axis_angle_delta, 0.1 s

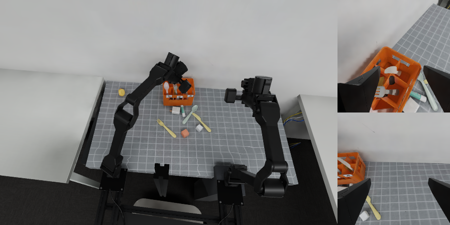R 351 -296 332, 76 0 -65, 2 -100 1, 86. L 488 -31 228, 43 -58 -70, -80 -60 1, 64. Camera -154 29 1009, 48 1 -88, 7 -100 2

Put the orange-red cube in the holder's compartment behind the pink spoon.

right position: 0.0 0.0 0.0; rotation: 0.07 -1.00 -0.04 0.1; gripper: 8.6
left position: -0.2 -0.2 -0.1; rotation: -0.39 -0.02 -0.92 0.3; gripper: 6.4
